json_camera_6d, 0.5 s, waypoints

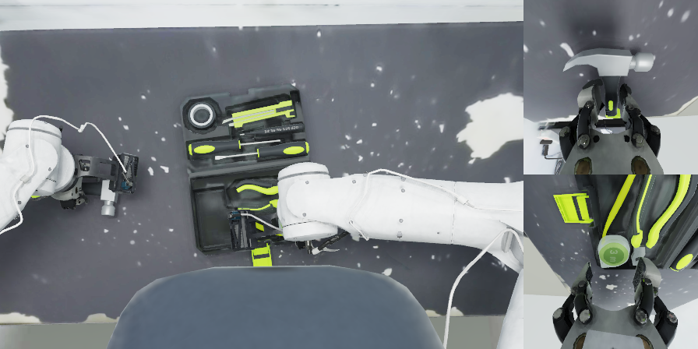R 66 85 1009, 0 19 98, -13 -97 19, 76. L -338 25 1037, 0 20 98, -5 98 -20, 29. Camera 1067, 0 -19 -98
{"right": {"position": [0.066, 0.085, 1.009], "rotation": [-0.991, 0.129, -0.027, -0.132, -0.973, 0.189], "gripper": 0.076}, "left": {"position": [-0.338, 0.025, 1.037], "rotation": [0.999, 0.051, -0.010, -0.052, 0.979, -0.198], "gripper": 0.029}}

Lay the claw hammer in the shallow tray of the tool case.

{"right": {"position": [0.066, 0.078, 0.981], "rotation": [-0.992, 0.127, -0.027, -0.130, -0.975, 0.182], "gripper": 0.076}, "left": {"position": [-0.337, 0.016, 1.013], "rotation": [0.998, 0.057, -0.013, -0.058, 0.981, -0.184], "gripper": 0.000}}
